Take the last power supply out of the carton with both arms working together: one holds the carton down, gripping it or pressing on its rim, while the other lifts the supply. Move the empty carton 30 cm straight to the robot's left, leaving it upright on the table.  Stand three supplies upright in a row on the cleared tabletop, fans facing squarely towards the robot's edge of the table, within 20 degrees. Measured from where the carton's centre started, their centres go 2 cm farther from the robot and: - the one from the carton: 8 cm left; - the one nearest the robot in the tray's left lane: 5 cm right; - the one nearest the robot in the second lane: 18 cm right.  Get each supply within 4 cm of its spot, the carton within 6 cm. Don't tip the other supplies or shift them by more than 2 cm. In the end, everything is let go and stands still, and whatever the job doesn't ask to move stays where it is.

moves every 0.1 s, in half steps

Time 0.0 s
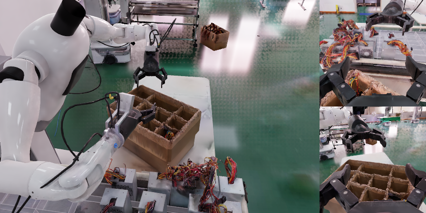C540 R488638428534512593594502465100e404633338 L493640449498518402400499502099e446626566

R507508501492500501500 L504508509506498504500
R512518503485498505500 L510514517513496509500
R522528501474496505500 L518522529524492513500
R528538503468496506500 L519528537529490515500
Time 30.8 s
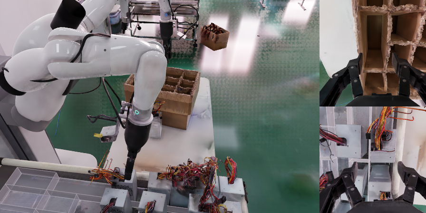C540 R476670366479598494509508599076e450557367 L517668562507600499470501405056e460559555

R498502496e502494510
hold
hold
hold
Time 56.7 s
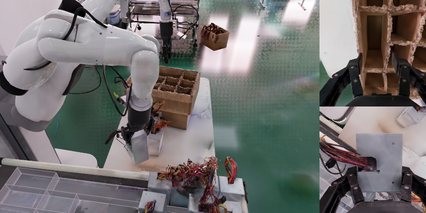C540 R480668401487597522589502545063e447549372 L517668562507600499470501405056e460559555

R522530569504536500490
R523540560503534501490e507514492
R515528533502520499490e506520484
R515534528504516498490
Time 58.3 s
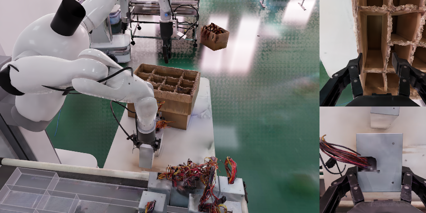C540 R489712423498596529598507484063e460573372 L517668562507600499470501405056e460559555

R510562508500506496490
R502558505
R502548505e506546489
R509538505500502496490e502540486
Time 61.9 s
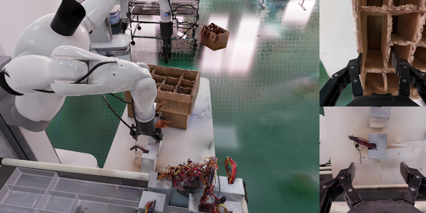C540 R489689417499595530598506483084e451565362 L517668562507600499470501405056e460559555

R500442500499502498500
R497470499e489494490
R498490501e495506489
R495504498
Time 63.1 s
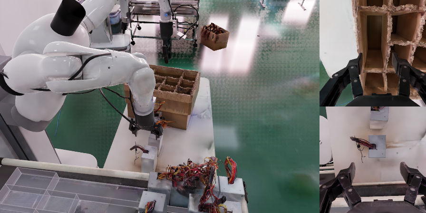C540 R489683417500596529598506482084e449563361 L517668562507600499470501405056e460559555

hold
hold
hold
hold
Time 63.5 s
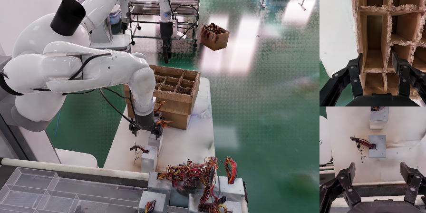C540 R489683417500596529598506482084e449563361 L517668562507600499470501405056e460559555

hold
hold
hold
hold
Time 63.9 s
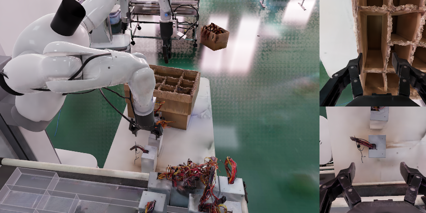C540 R489683417500596529598506482084e449563361 L517668562507600499470501405056e460559555

done
